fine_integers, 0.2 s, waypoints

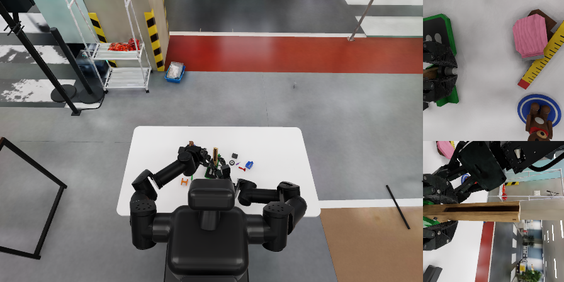R 512 -27 91, 91 33 -26, 34 -94 0, 31. L 520 12 24, 19 -33 -92, 92 -25 28, 14. Camera -189 -4 1384, 54 0 -84, 1 -100 1
51215,-2674,9100,-23074,-4049,-17636,3117,51970,1219,2434,22215,16241,-517,1370

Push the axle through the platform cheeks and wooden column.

51224,-2677,9086,-23075,-4058,-17651,4617,51897,1140,2414,22239,16230,-548,0
